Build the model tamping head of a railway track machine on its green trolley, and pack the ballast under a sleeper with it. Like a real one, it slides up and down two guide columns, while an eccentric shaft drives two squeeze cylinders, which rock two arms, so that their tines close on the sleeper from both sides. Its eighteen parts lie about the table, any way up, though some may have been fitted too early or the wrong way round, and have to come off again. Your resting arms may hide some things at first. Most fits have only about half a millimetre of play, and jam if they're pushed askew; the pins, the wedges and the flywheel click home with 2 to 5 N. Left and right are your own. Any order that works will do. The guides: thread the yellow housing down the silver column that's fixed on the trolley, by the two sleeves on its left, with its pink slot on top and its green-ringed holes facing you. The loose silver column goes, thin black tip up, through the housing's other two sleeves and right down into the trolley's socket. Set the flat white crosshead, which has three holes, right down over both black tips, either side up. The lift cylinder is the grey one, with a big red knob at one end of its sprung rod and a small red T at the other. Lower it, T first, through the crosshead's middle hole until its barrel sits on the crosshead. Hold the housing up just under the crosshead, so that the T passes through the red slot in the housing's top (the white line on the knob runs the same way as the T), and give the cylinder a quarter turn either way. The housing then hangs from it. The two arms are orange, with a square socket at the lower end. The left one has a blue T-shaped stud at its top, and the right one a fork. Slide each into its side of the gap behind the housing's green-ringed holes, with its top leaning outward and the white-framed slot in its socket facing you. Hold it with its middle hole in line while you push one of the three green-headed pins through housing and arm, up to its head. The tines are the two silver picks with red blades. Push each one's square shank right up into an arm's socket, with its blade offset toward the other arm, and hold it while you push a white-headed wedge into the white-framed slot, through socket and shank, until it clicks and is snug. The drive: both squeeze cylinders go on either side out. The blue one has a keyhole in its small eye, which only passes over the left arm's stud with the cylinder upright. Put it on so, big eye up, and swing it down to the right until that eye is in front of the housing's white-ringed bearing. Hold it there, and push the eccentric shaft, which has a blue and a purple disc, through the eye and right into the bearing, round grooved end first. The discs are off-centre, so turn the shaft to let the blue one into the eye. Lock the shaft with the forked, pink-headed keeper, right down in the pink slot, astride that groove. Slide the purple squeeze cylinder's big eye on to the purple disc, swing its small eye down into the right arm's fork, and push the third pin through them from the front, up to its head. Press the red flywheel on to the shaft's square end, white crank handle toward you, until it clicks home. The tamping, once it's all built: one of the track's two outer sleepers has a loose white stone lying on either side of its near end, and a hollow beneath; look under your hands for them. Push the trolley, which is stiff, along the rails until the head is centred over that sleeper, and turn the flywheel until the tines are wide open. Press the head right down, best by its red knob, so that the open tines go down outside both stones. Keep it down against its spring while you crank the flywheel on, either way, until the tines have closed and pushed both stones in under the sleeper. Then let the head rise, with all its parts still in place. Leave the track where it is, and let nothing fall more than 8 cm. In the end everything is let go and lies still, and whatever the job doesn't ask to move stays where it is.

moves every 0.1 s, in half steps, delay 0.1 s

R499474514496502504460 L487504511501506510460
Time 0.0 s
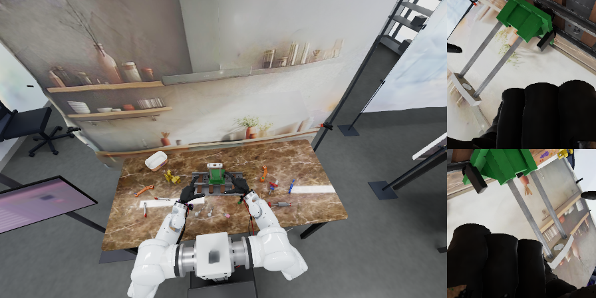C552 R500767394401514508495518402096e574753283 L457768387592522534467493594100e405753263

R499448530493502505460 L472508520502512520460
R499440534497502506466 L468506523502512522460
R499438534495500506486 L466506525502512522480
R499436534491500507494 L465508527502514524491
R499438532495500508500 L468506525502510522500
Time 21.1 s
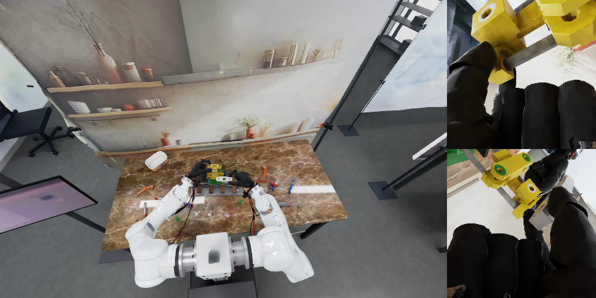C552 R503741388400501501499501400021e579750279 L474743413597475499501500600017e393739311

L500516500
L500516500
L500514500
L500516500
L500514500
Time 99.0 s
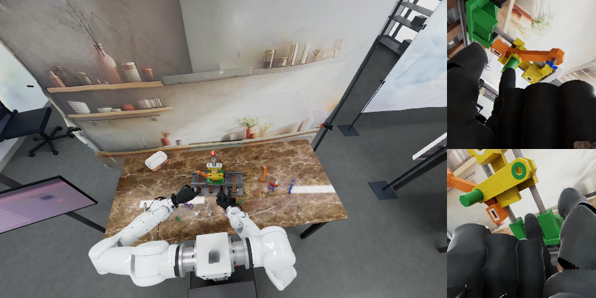C552 R497775394528491596592473471034e560756274 L448766384543567560562429534030e369721287

R567518512486530523500 L459534470464498495500
R565516514486528523500 L460536470463500493500
R565516516486528523500 L459534470465500493500
R567518518486528523500 L456536472465498493500
R566520520486528523500 L457536470463498493500
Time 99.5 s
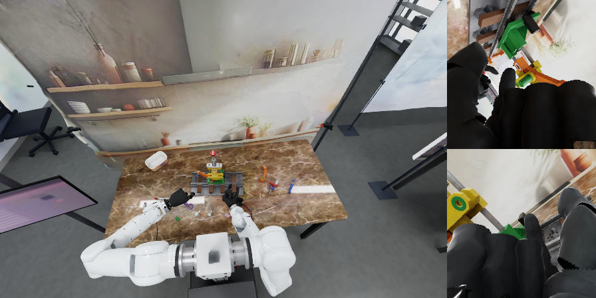C552 R512779397550511586587487451034e553756269 L439774377549579537557439556030e366716284

R566522522486528523500e454504500 L459538468463498493500
R564522526486530523500e451506506 L459538470462498495500
R566520530486530525500 L459538470462500495500
R565520532486528523500 L456536472463500493500
R565520534486528523500 L454536474465498493500
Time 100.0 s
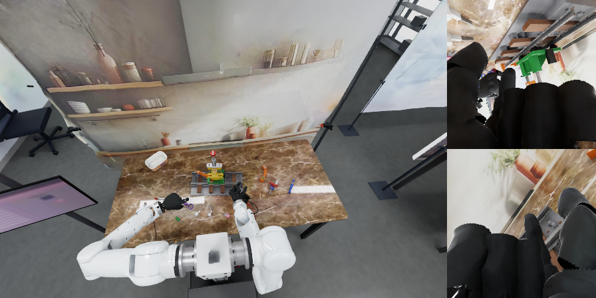C552 R528785402564534569574497433034e543758270 L429783369555583509552457574030e365713282

R563520536486528523500 L454536474464498495500
R563520538488528523500 L456536472462498495500
R565522540488528523500 L458534474465498493500
R540514526493518513500 L475522486480498496500
R536510527493516511500 L477520488482498496500
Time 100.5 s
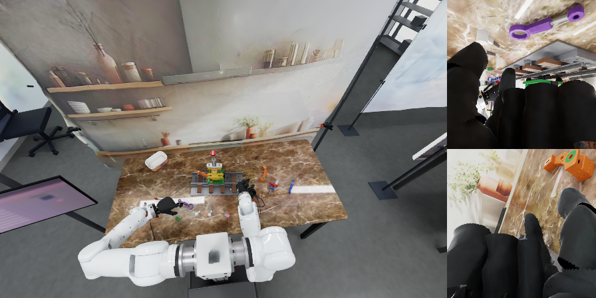C552 R542791410569554548557501418034e535759280 L420791362561578484549479585030e365714283

R536518527491518515500 L477520484476500494500
R541512532493518515500 L473524484476500496500
R522506518495510510500 L484512495488500499500
R519506516495508508500 L486510495490500499500
R517510516495508508500 L489510493488500499500
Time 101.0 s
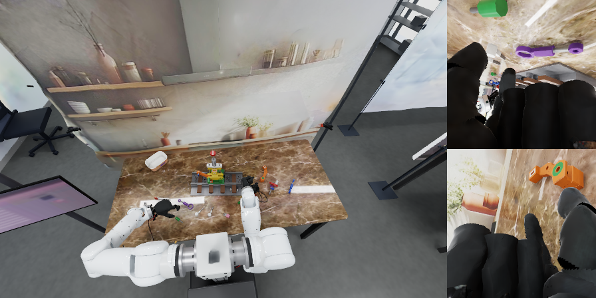C552 R549794415568563537547500412034e532759288 L415795359564572472548490587030e366716285

R520506518497510508500 L487512493490498499500
R517506514497508506500 L488508495492500499500
R515506511497506506500 L490508495492500499500
R513506509497506506500 L492506497492500499500
R513504511497506506500 L492506495492500497500
